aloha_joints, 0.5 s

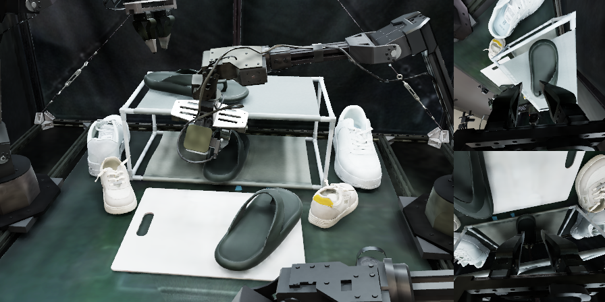R joints 0 27 -21 -22 78 -81, 85 40 139, 35 7 -93, 8 99 11, 38. L joints 49 12 -29 -11 108 -111, 273 184 302, -15 -12 -98, 91 -40 -9, 38. Camera -745 -72 582, 88 8 -48, 9 -100 1
[0.851, 0.208, -0.505, -0.197, 1.891, -1.934, 0.63, 0.000, 0.470, -0.373, -0.388, 1.357, -1.406, 0.62]

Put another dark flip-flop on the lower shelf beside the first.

[0.851, 0.208, -0.505, -0.197, 1.891, -1.934, 0.63, 0.108, 0.401, -0.271, -0.317, 1.363, -1.213, 0.63]
